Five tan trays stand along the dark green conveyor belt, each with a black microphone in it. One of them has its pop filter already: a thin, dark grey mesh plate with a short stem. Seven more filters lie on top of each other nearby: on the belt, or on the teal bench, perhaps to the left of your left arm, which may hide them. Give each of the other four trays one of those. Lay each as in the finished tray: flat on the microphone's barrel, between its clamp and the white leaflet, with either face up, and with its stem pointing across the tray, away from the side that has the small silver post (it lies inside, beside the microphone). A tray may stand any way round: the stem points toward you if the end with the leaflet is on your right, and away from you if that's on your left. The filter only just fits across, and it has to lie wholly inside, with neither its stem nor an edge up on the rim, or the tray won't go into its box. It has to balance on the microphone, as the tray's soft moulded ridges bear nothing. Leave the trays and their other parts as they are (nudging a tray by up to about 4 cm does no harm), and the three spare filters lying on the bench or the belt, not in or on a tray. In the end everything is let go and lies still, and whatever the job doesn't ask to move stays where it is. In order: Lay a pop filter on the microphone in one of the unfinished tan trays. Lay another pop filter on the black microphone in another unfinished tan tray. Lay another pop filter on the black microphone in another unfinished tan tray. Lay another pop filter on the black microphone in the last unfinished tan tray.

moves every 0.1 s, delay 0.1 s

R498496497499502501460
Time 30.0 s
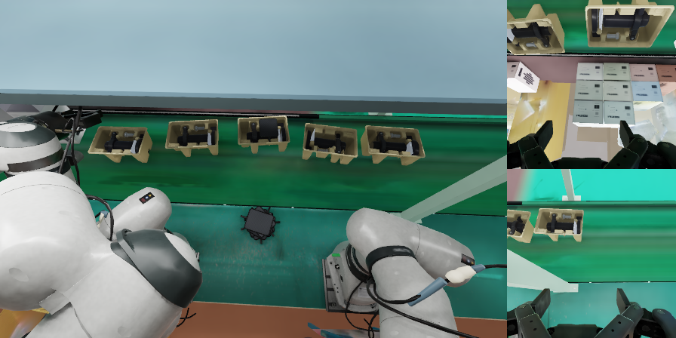C563 R668634303503587548600500494088e566594205 L366637369506555583400502505089e454580241

R496492494499504502460
R492482487497508505460
R489477482496512507460
R483467476494516509460
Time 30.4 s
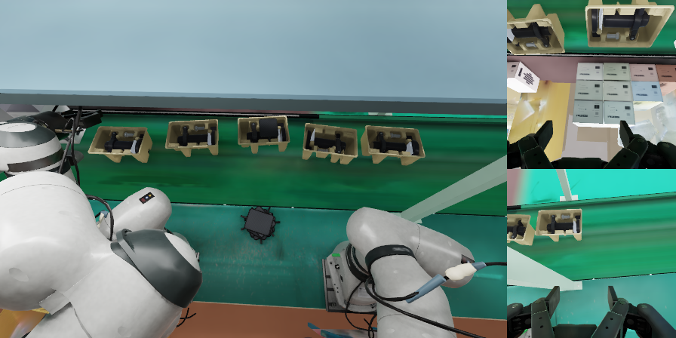C563 R665628299503589545598506482059e562593207 L366637369506555583400502505089e454580241

R479463474493519510461
R469460476491519510470
R462462481491519509479
R449471497491514506488
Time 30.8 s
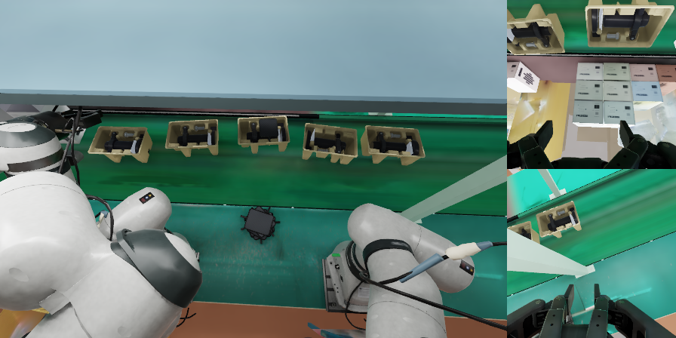C563 R654613289501594534588515454022e553589213 L366637369506555583400502505089e454580241

R441478508492509504500
R435489520493504502500
R435494525495501500500
R431498534497496499500
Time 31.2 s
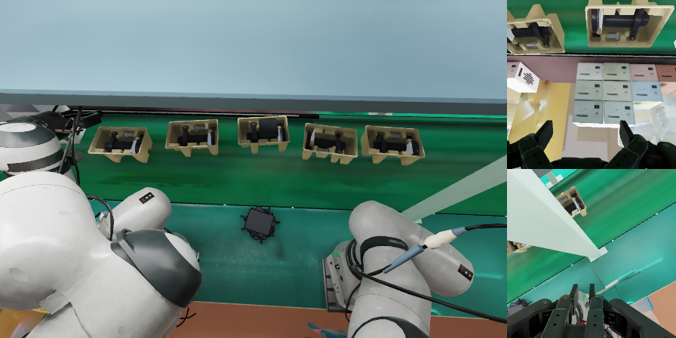C563 R628606295500597525584514447019e543592216 L366637369506555583400502505089e454580241

R434499529497497498500
R435496523500496499500
R433494521500496499500
R432492518501496499500
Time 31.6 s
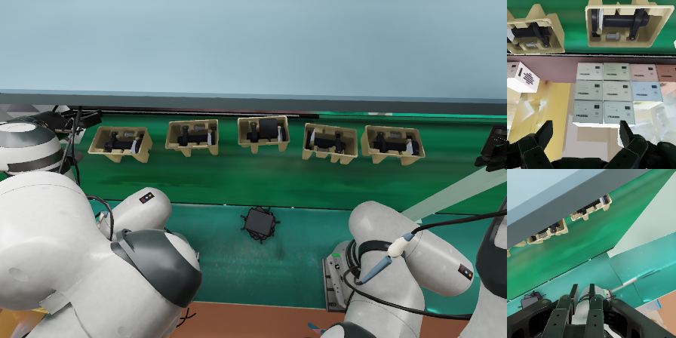C563 R601605305501597523587511452019e536600214 L366637369506555583400502505089e454580241

R432489515502497499500
R431487510503498499500
R430487508503498500500
R430488505502498500500
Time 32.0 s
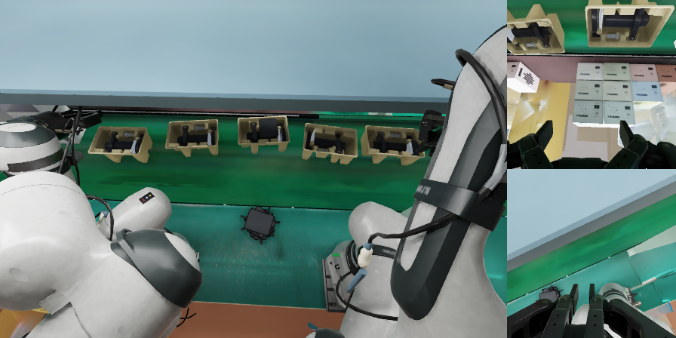C563 R572600310501596527589511456019e532608212 L366637369506555583400502505089e454580241

R431489502502499500500
R430495497502501500500
R429500494
R439514490498504501500e497519495
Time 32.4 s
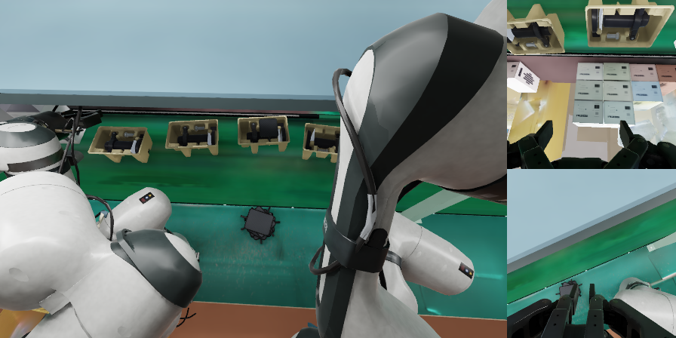C563 R543598309501595530589512457019e529615212 L366637369506555583400502505089e454580241

R448524489495506502500e501517493
R464543487492507503500
R474556485490508503500
R487568487488510502500e508530486
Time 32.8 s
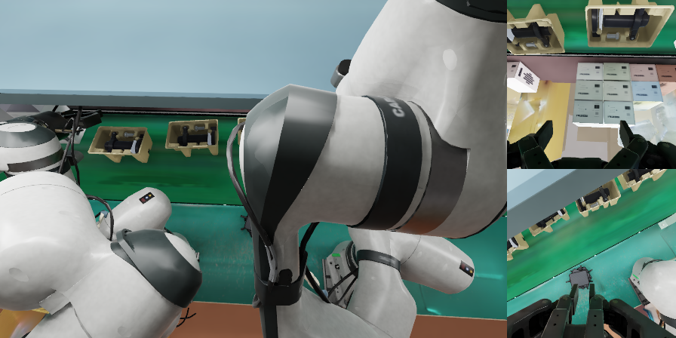C563 R527613303501598518584509447019e529624209 L366637369506555583400502505089e454580241

R491570490488511502500e514525484
R493570490488512502500
R493569490490514502500
R490571497491517500500e517523486
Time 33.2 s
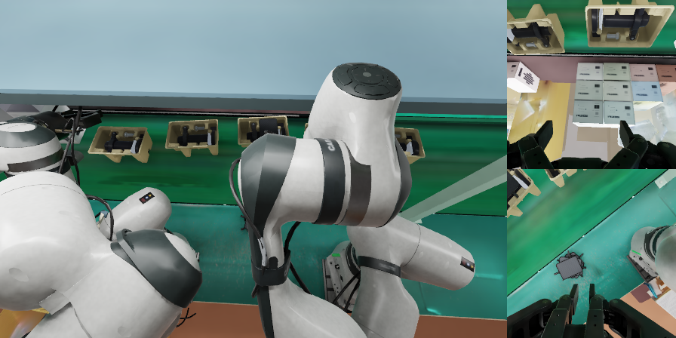C563 R524642298500600501572500431019e533634204 L366637369506555583400502505089e454580241

R485571500492519500500e524512484
R476567501495520500500
R471564501497523500500
R465562509499526498500e509512495
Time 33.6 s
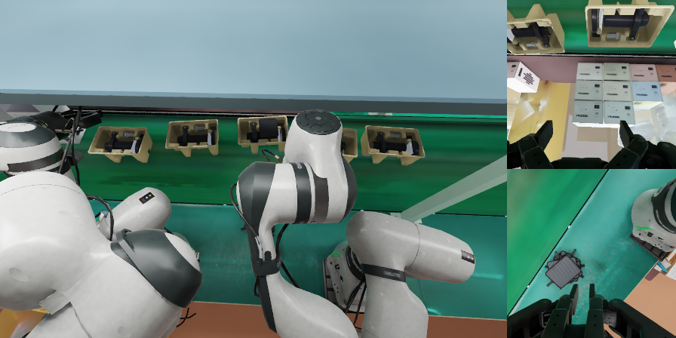C563 R515669298499600492548493412019e538642200 L366637369506555583400502505089e454580241

R461560515500527497500e500508500
R454554515502527498500
R451551513503528498500
R456545514504526498500e495497503
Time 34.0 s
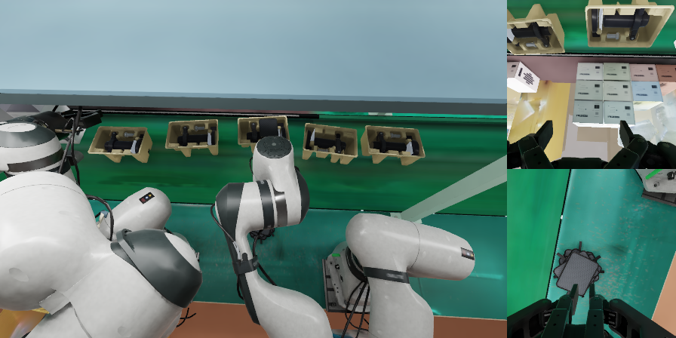C563 R498692304499600494508494401019e539645200 L366637369506555583400502505089e454580241

R460540515504523498500e492484503
R465528511503519500500
R472523509503515500500
R483519509503510499500e493487504
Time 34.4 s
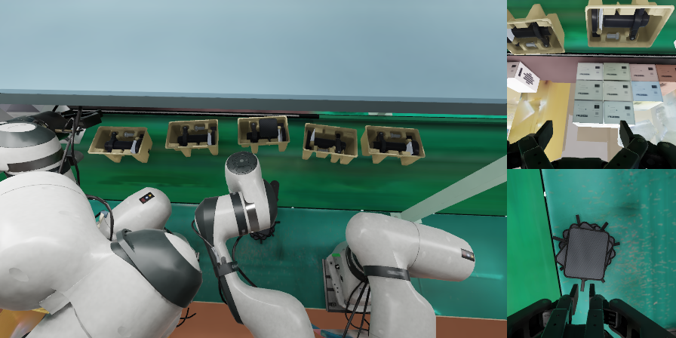C563 R485705308500600499479499402019e536642201 L366637369506555583400502505089e454580241

R487514505502507500500e496473502
R493502499500503501500
hold
R503502502
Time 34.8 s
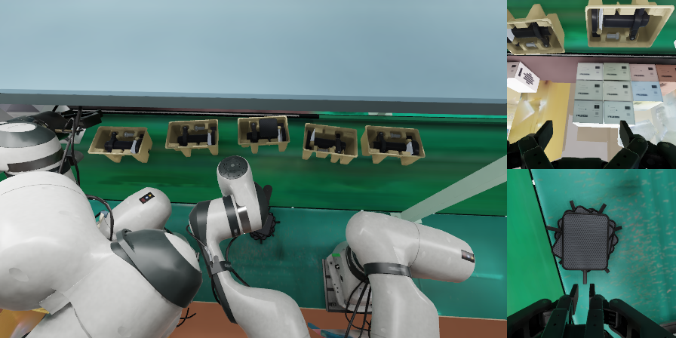C563 R481708310500600501473501404019e535637202 L366637369506555583400502505089e454580241

R501502500
hold
hold
hold
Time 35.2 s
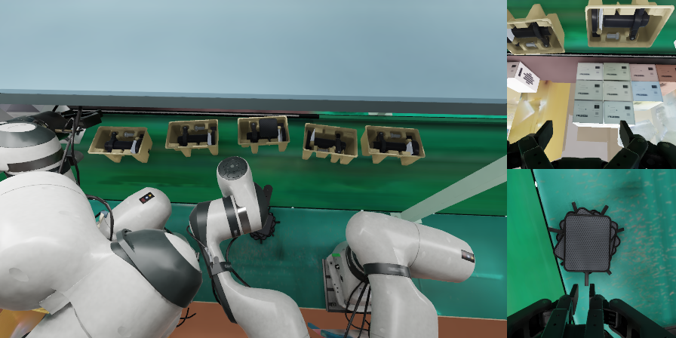C563 R481708310500600501474501404019e535639202 L366637369506555583400502505089e454580241

R500505500501501501500
R500510500503501503500
R502513499507502505500e523488487
R504513497509502506500e532484483
R503510494507501506500
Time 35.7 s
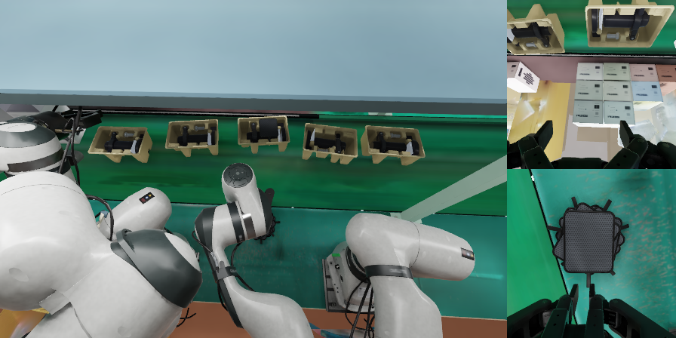C563 R481713309494600508472506404019e540638199 L366637369506555583400502505089e454580241

R502507498505501505500
R501507504503501502500e505488499
R499507503e498478503
R498508501
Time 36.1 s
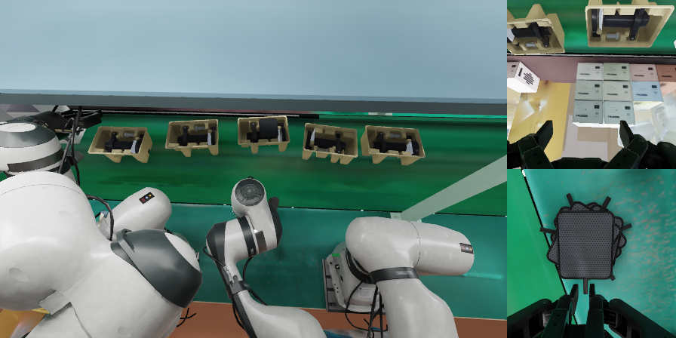C563 R482715308490599513470509405019e546634196 L366637369506555583400502505089e454580241

R499511504
R500513505
R498509502e497495502
R499503501e498488503
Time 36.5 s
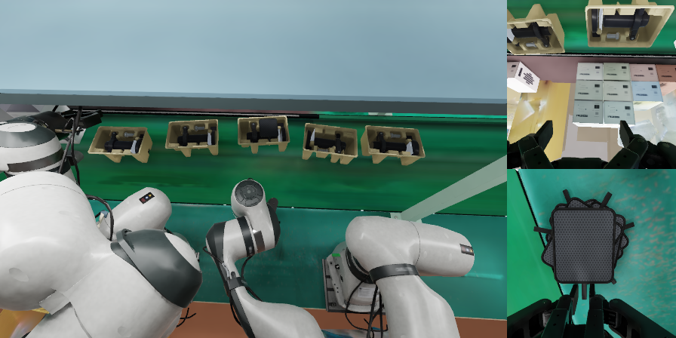C563 R481719309490599512471509405019e544630198 L366637369506555583400502505089e454580241

R500502501
R501502502
R501502502
hold
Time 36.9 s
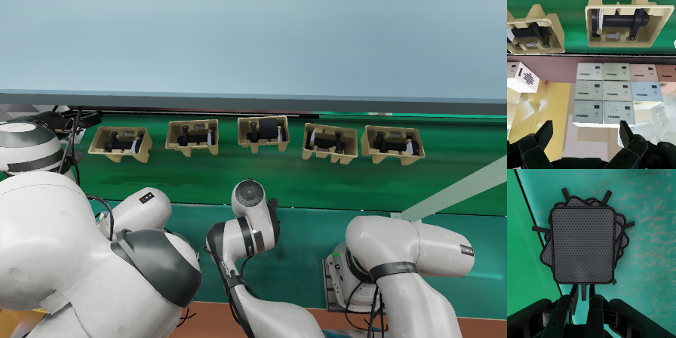C563 R481720309490599512471509405019e544628198 L366637369506555583400502505089e454580241

hold
hold
hold
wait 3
R500500500500500500480
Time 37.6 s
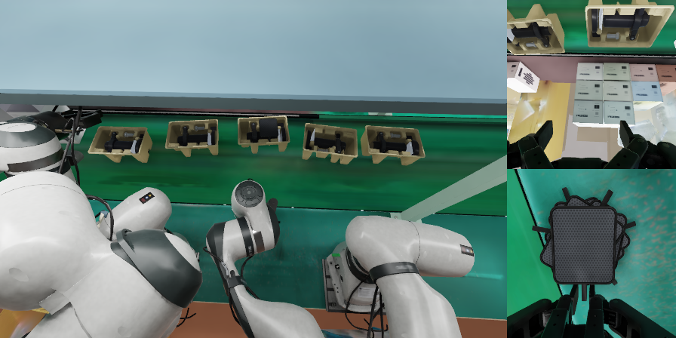C563 R482720310490599513471509405018e544628198 L366637369506555583400502505089e454580241

R500500500500500500480
R500500500500500500483
R500500500500500500492
R500493500500500500493
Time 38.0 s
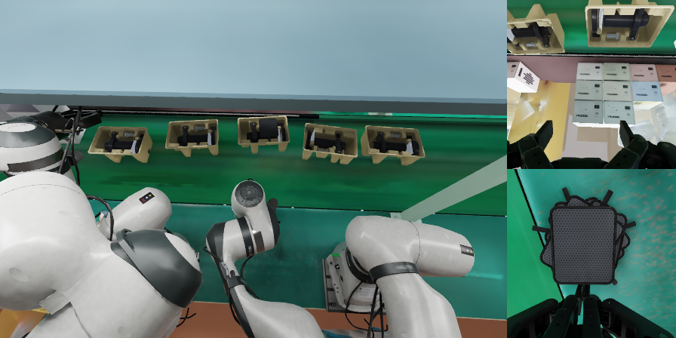C563 R482720310490599513471509405006e544628198 L366637369506555583400502505089e454580241

R500486500500500500493
R502474501500501500493
R505467501
R515472511499506499493e500483504
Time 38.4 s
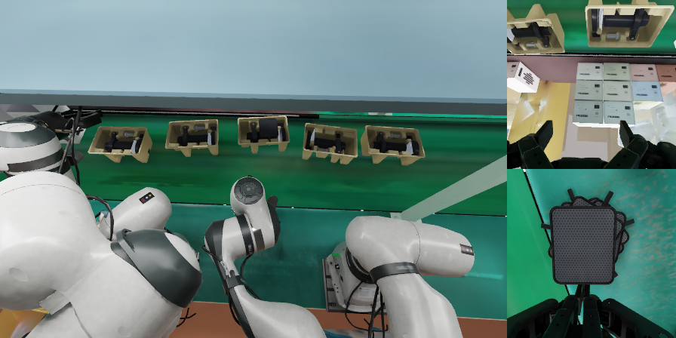C563 R482711311490599514470510405007e544626198 L366637369506555583400502505089e454580241

R523482520498511499493e491484508
R534490535498515499493
R539491543498518499493
R546491547497520498493
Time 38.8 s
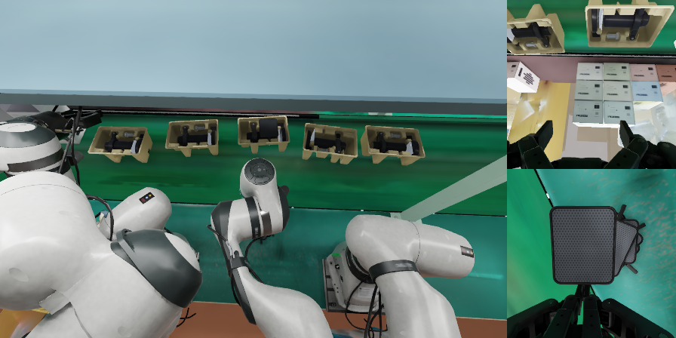C563 R494706323494599514450509414007e538622203 L366637369506555583400502505089e454580241

R546490549497521499493
R547489550497522499493
R547489550496522500493
R546489549496521500493
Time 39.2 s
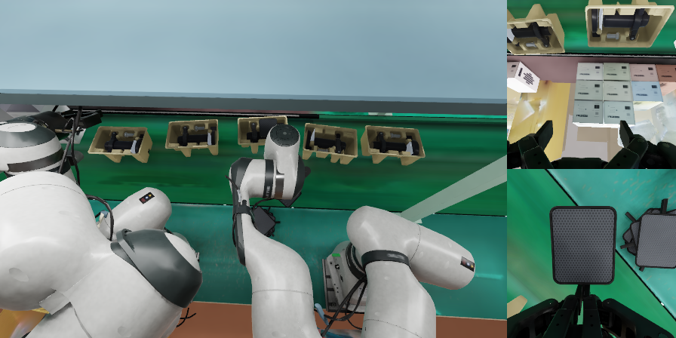C563 R517701347499599511422506438007e519619222 L366637369506555583400502505089e454580241

R545489550496521500493
R546490550497522500493
R545491550497522500493
R546494550497522501493e480485575
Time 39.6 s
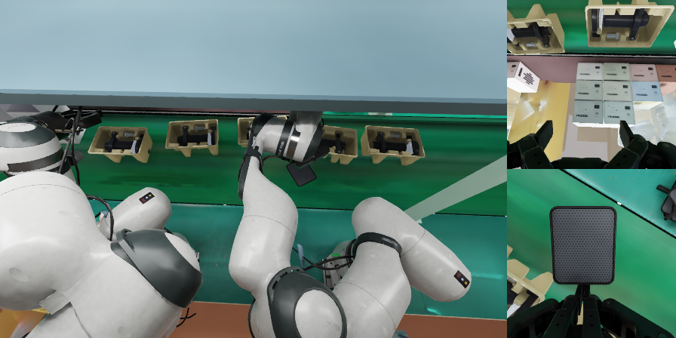C563 R534698365502600508407504463007e507615245 L366637369506555583400502505089e454580241

R546497551496522501493e488485580
R543499549497520501493
R540500546497518501493
R530501534498515501493
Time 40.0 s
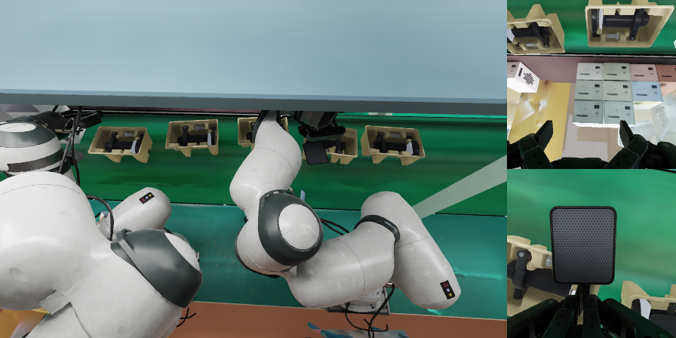C563 R553697386501600504400502493007e503612273 L366637369506555583400502505089e454580241

R524500528498512500493
R515499518499508500493
R510500512499506500493
R505500504
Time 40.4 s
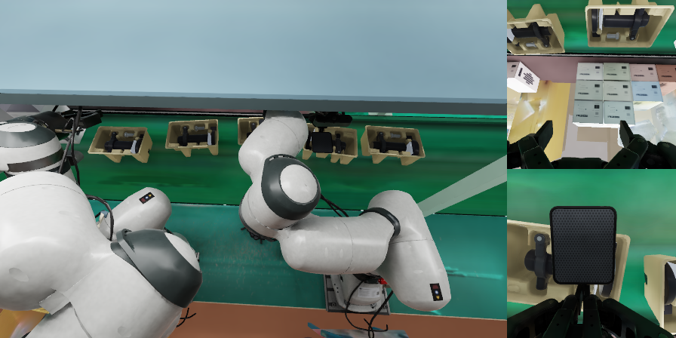C563 R561697395502600502400501507007e504612288 L366637369506555583400502505089e454580241

hold
hold
hold
hold
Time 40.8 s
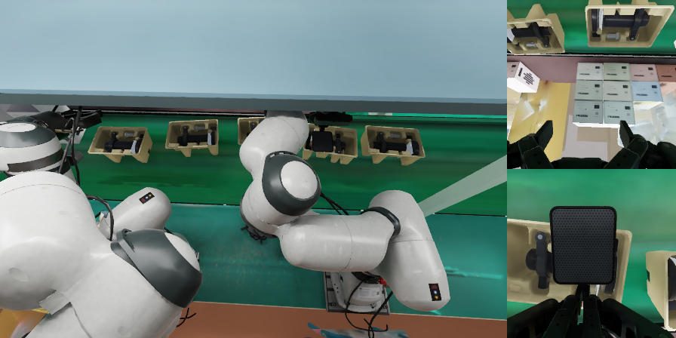C563 R561698395502600502400501508007e504612289 L366637369506555583400502505089e454580241

hold
hold
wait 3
R506500508500503501493e500507511
R518501521499509501493e501523531
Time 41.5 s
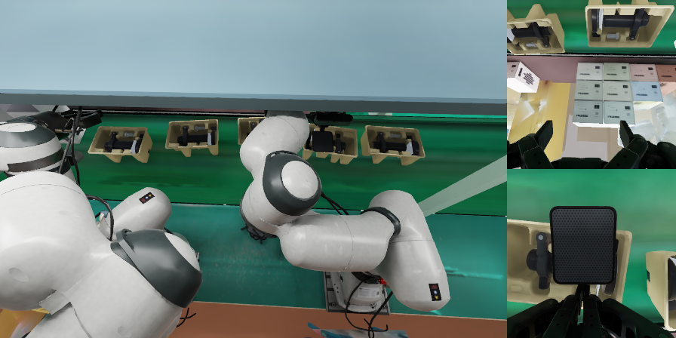C563 R562697395501600502400501509007e505614292 L366637369506555583400502505089e454580241

R524503527499510501493e503530540
R515505518498505500493e503521528
R500502504
R492498497
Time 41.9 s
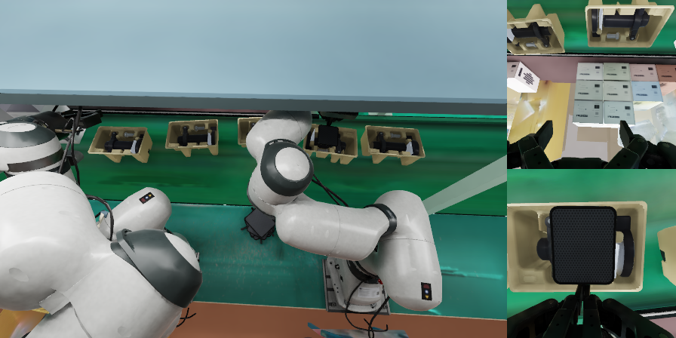C563 R567698402501600500402501518007e506620300 L366637369506555583400502505089e454580241

R498499498
R503501501
R502501502
R498501501
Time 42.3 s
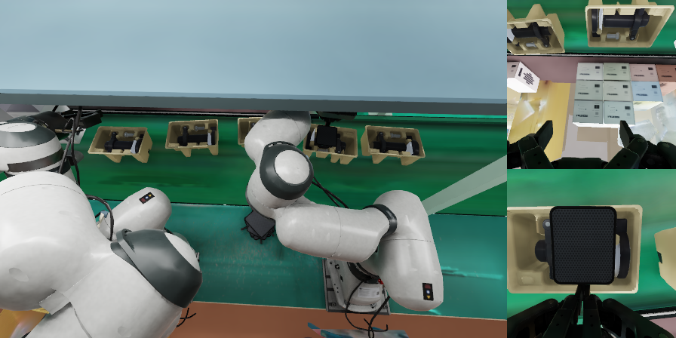C563 R568698402501600500402501518007e505620299 L366637369506555583400502505089e454580241

R498501500
hold
hold
hold
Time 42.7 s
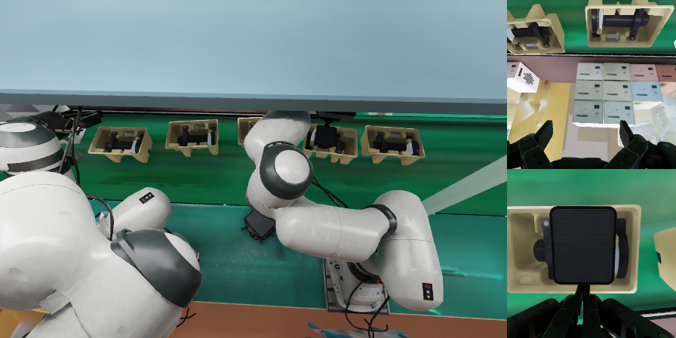C563 R567698402501600500402501518007e505620299 L366637369506555583400502505089e454580241

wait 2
R501509499500499500493
R501518498
R502522498
R501519500
